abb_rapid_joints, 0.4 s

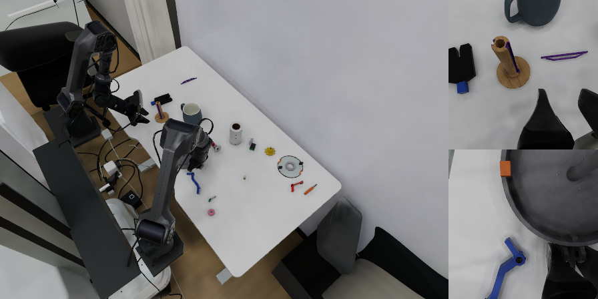R joints 32 141 -73 28 24 -100, 302 -48 16, -5 20 -98, 95 33 2, 22. L joints 4 127 -6 16 -65 17, 239 253 97, 58 -24 -78, -43 -90 -4, 38. Camera -2 -611 1095, 34 43 -84, 78 -62 0
T_ROB_R: MoveAbsJ [32.5,141.3,-73.2,27.7,23.5,-100.2], vmax, fine, tool0;
T_ROB_R: g_MoveTo 21.9;
T_ROB_L: MoveAbsJ [3.6,126.9,-6.1,16.1,-64.5,16.6], vmax, fine, tool0;
T_ROB_L: g_MoveTo 38.5;

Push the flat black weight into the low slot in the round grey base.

T_ROB_R: MoveAbsJ [32.8,141.5,-73.3,26.6,23.4,-99.2], vmax, fine, tool0;
T_ROB_R: g_MoveTo 0.0;
T_ROB_L: MoveAbsJ [32.7,129.8,-18.5,32.4,-52.7,14.8], vmax, fine, tool0;
T_ROB_L: g_MoveTo 39.6;
